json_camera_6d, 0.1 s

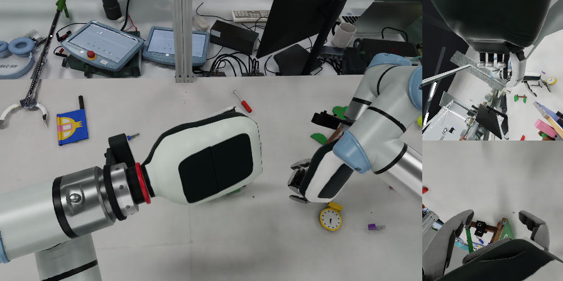R 235 114 780, -52 9 85, -11 98 -17, 72, tips 32 91 211, 32 175 208, 11 102 144, -14 105 142, -31 108 141. L 41 -5 505, 21 -34 92, 93 -22 -29, 18, tips -28 103 208, -31 136 210, -15 98 148, 10 103 143, 26 109 141. Camera 804, 4 -52 -85
{"right": {"position": [0.235, 0.114, 0.780], "rotation": [0.849, 0.182, 0.496, -0.110, 0.979, -0.171], "gripper": 0.072, "thumb": [0.032, 0.091, 0.211], "index": [0.032, 0.175, 0.208], "middle": [0.011, 0.102, 0.144], "ring": [-0.014, 0.105, 0.142], "little": [-0.031, 0.108, 0.141]}, "left": {"position": [0.041, -0.005, 0.505], "rotation": [-0.303, -0.913, -0.271, 0.930, -0.222, -0.293], "gripper": 0.018, "thumb": [-0.028, 0.103, 0.208], "index": [-0.031, 0.136, 0.210], "middle": [-0.015, 0.098, 0.148], "ring": [0.010, 0.103, 0.143], "little": [0.026, 0.109, 0.141]}}

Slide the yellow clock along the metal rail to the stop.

{"right": {"position": [0.270, 0.155, 0.783], "rotation": [0.819, -0.117, 0.563, 0.252, 0.953, -0.169], "gripper": 0.079, "thumb": [0.032, 0.091, 0.211], "index": [0.032, 0.175, 0.208], "middle": [0.011, 0.102, 0.144], "ring": [-0.014, 0.105, 0.142], "little": [-0.031, 0.108, 0.141]}, "left": {"position": [0.041, -0.005, 0.505], "rotation": [-0.304, -0.913, -0.271, 0.930, -0.223, -0.292], "gripper": 0.026, "thumb": [-0.028, 0.104, 0.208], "index": [-0.031, 0.136, 0.210], "middle": [-0.015, 0.098, 0.148], "ring": [0.010, 0.103, 0.143], "little": [0.026, 0.109, 0.140]}}
